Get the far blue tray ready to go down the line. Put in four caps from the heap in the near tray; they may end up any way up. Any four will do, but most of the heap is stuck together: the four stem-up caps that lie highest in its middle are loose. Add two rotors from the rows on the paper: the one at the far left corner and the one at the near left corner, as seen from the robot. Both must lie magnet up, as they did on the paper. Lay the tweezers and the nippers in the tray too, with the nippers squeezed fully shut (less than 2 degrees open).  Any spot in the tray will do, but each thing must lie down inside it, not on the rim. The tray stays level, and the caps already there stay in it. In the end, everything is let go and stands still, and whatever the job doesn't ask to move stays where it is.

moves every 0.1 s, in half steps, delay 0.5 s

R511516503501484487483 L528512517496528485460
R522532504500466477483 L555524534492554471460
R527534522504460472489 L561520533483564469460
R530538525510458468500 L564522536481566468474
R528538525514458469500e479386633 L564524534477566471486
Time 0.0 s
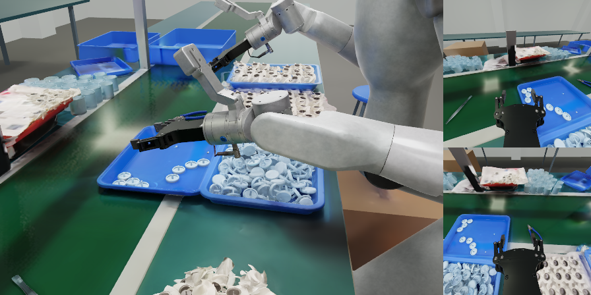C527 R489574522418557505507501600071e617565521 L463578418412528539540497592071e593566361

R528538525515458471500e469376619 L566528535475568472495
R529538529519456472500 L566526533472568473500
R527536530520456474500 L564526534468566476500
R522530527520458476500 L562526535465566479500
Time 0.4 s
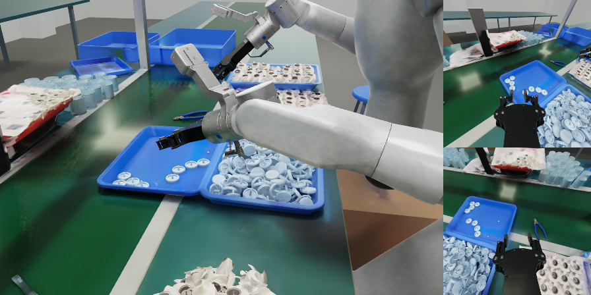C527 R495583521436574480474504597055e614552541 L479584428453553571578488561018e578559346

R520528526523458477500 L562524536465568481500
R518526520523458479500 L561522539462566484500
R517528516524458481500 L562524543461566486500e365442590
R515526510522460483500 L561522541462564492500e371418601
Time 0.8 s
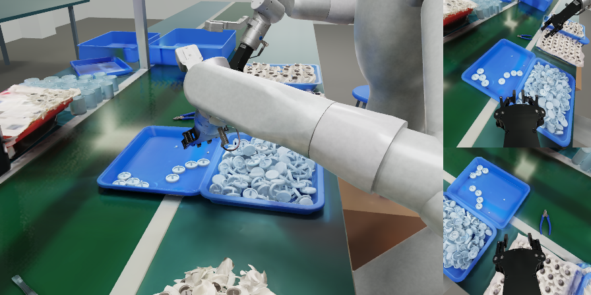C527 R502593523462588472445503583055e606534557 L495591437504573568595477519015e551549341

R515526508521462486500 L555522532462560496500
R505514503510478493500 L528512517475536501500
R498500499502494499500e488488501 L500502506493510504500
Re497490503 L497502497
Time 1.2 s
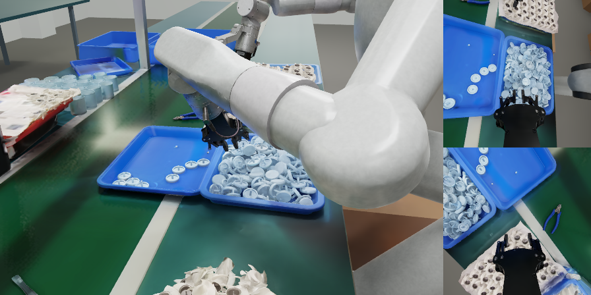C527 R508600527483596478424501565055e598527560 L509596444538583540593466485015e528539351

R497498503
R498498501
hold
hold
